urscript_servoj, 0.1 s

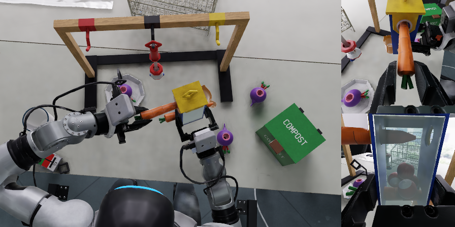R joints -2 -18 12 -33 15 11 5, 303 -69 147, 89 43 11, 43 -90 2, 60. L joints -68 85 -44 -33 -95 35 -10, 259 33 193, 35 -80 -49, -90 -44 6, 22. Camera 86 -43 927, 24 2 -97, 10 -100 0
servoj([-0.0263, -0.3225, 0.2143, -0.5835, 0.2684, 0.1933, 0.0787]) # right
rq_move(64) # right
servoj([-1.1944, 1.4782, -0.7725, -0.5788, -1.6641, 0.6157, -0.1789]) # left
rq_move(187) # left

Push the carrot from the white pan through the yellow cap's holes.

rq_move(195) # right
servoj([-1.2348, 1.4164, -0.7845, -0.5608, -1.6743, 0.6496, -0.1339]) # left
rq_move(255) # left
